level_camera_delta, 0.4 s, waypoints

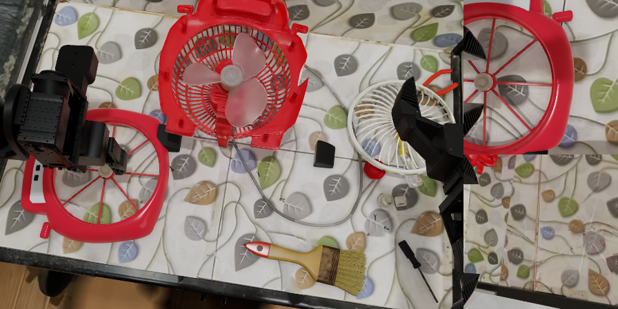R 275 515 274, 3 25 97, 100 0 -3, 94. L -222 725 215, 0 100 0, 100 0 -6, 52. Camera 776, 0 95 31, 100 0 0

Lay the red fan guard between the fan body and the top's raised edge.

L501519500501499500460
